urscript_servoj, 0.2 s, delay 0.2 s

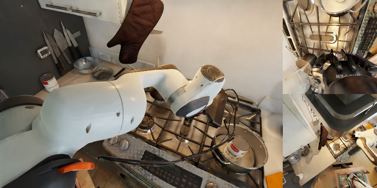R joints -52 9 49 -108 6 124 -126, 635 -16 195, 16 18 -97, -86 -46 -23, 38. Camera 214 -251 788, 40 59 -70, 82 -57 -1
servoj([-0.9024, 0.1510, 0.8560, -1.8852, 0.1006, 2.1722, -2.2021])
rq_move(145)

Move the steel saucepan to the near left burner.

servoj([-0.7684, 0.2612, 0.8641, -1.7353, -0.0291, 2.0453, -1.9973])
